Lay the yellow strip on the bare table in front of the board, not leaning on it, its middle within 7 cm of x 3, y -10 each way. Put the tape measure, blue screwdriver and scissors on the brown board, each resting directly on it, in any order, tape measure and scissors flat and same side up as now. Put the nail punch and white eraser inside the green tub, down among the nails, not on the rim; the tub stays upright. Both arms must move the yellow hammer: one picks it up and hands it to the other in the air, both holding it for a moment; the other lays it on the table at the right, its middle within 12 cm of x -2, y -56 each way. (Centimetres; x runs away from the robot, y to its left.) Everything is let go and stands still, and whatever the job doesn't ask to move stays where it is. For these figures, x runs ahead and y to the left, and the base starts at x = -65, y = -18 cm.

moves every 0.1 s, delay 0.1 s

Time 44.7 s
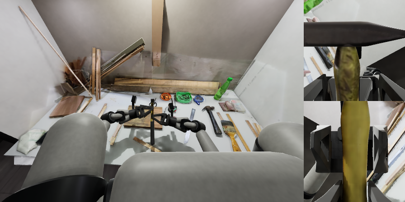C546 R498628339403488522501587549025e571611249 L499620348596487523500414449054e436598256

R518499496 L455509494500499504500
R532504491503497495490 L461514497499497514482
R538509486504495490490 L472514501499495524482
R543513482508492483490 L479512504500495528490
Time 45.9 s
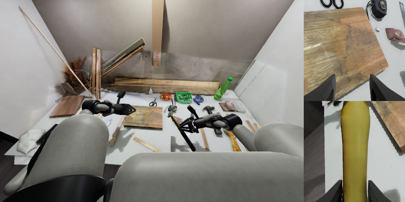C546 R542639324413550498528552580025e608590243 L467635356560568543579456458035e425589255

R543516479510488476490 L480510509500495527500
R543517479510488476490 L482507510501495526500
R544517480510489476490 L484507508501495524500
R542517479510489477490 L488505506501496518500
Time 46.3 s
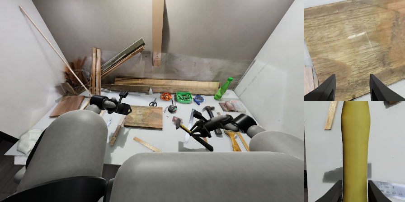C546 R559644318434575496528529591025e616579238 L459640359528584546593489465035e427589259

R541518478509488477490e510477482 L491503504500498513500
R538519475508488477490e503487476 L495501502499499507500
R537519475509488477490 L498500501
R525520473507491482490 L497501499
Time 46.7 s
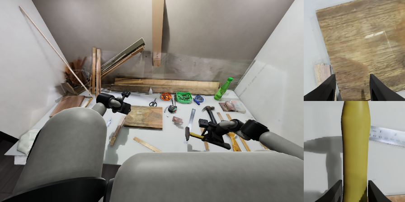C546 R576649312462593503520505598025e617575228 L457639361518586548594499466035e428589262

R515521471504493486490 L497502498
R501521471502496493490 L498502498
R493520474 L498502498
R490518478 L499501498
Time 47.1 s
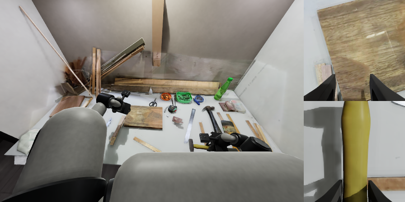C546 R578660299474596503513500599025e601586211 L457640361517586547594500466035e428589262

R490517480
R493513487
R496511494
R504510499e503498502 Le503503498
